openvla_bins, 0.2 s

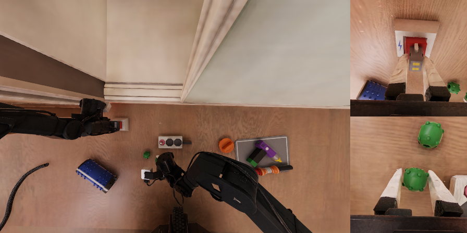R -92 242 569, -49 -2 87, 0 -100 -2, 39. L -307 47 534, -6 5 100, 100 0 6, 20. Camera 605, 0 3 -100

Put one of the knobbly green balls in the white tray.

138 118 116 127 131 122 0 127 129 130 135 134 128 0
